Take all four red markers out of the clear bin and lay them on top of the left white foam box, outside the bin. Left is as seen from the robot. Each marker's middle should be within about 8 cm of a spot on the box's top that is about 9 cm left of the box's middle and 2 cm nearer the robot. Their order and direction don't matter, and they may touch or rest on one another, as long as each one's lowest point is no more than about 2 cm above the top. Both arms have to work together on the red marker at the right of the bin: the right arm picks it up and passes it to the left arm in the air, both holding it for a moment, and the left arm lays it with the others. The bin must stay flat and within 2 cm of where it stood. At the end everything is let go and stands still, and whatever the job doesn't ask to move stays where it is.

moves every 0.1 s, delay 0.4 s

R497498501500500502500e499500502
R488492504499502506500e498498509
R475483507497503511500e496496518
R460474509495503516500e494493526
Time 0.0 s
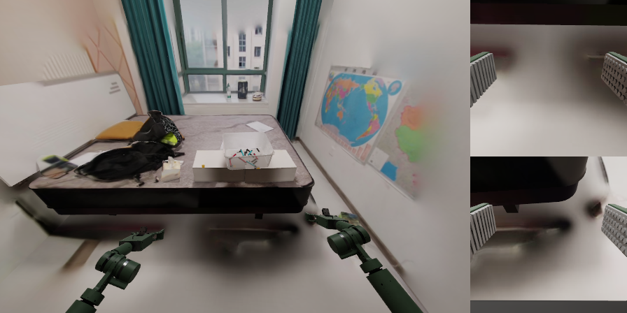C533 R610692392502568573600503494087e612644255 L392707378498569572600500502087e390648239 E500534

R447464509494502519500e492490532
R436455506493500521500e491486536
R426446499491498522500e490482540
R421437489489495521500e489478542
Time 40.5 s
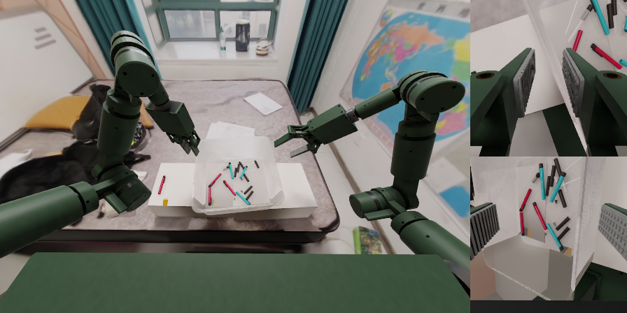C550 R542607351436576513577564505083e614604304 L463608352510598518595496468025e422586312 E500550

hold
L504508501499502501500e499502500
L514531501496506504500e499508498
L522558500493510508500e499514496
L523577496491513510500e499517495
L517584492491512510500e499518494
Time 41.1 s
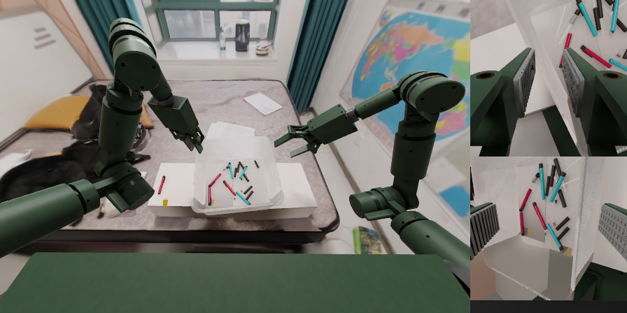C550 R542607351436576513577564505083e614604304 L466606351510598520593497465025e425584311 E500550

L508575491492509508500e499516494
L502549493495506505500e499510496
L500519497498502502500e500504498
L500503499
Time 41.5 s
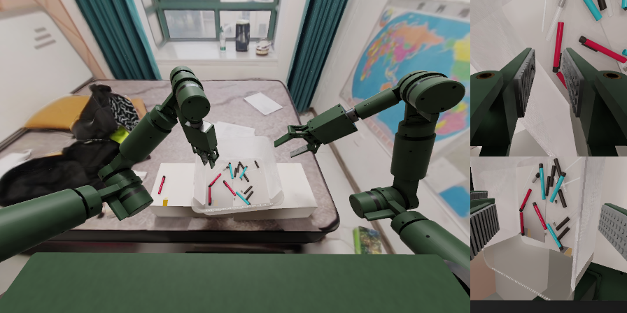C550 R542607351436576513577564505083e614604304 L475632351501600509586503450025e425588310 E500550

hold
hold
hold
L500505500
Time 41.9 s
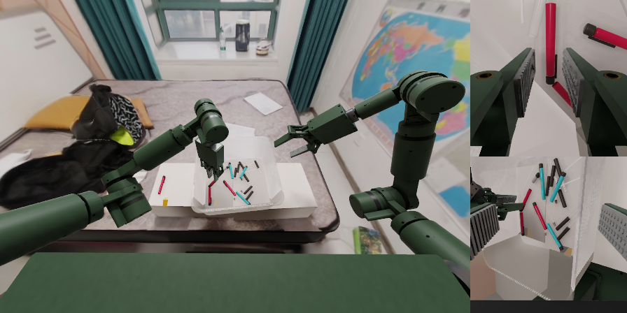C550 R542607351436576513577564505083e614604304 L476649348496600503582505444025e424592308 E500550

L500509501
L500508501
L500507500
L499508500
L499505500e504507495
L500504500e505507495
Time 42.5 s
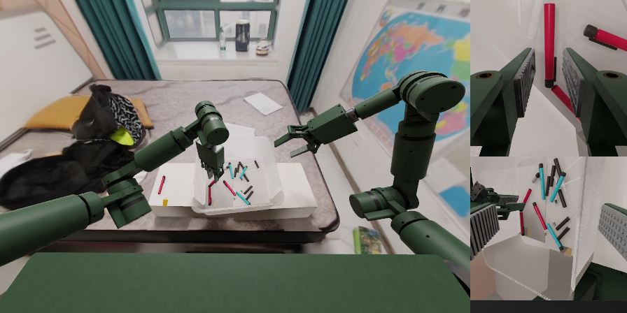C550 R542607351436576513577564505083e614604304 L477651349496600503582505444025e424593308 E500550

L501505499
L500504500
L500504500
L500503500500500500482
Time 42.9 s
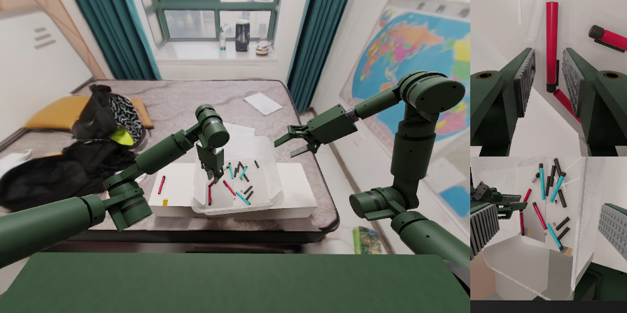C550 R542607351436576513577564505083e614604304 L476653349495600503582505444025e425595307 E500550

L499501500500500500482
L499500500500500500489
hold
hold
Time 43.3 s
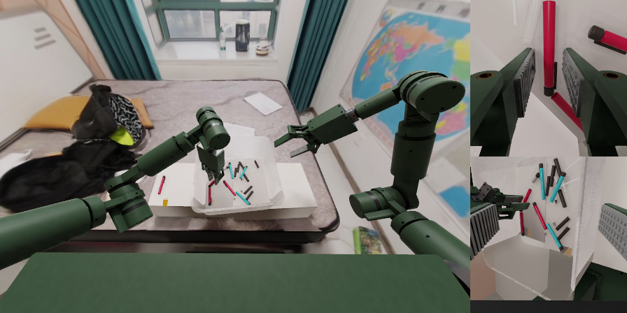C550 R542607351436576513577564505083e614604304 L477655349496600503582505444022e425596306 E500550

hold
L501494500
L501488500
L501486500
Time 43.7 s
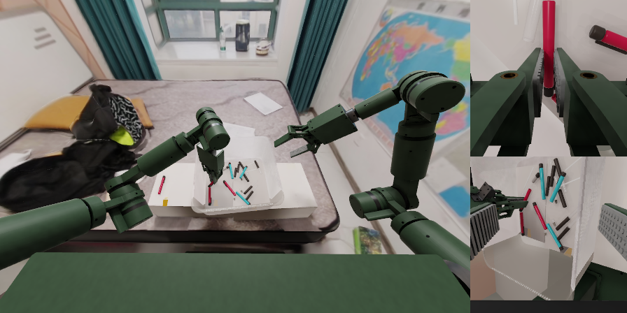C550 R542607351436576513577564505083e614604304 L476655349496600503583505444009e425596306 E500550

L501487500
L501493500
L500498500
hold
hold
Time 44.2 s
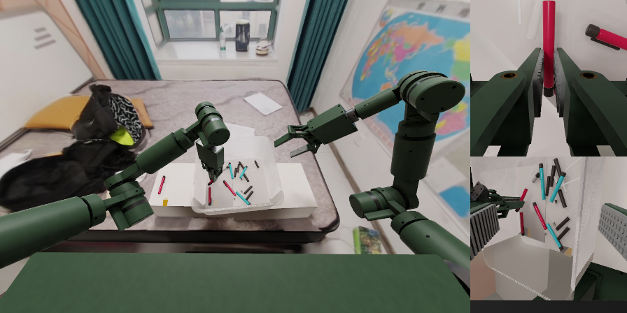C550 R542607351436576513577564505083e614604304 L476650349495600502582505444009e426594307 E500550

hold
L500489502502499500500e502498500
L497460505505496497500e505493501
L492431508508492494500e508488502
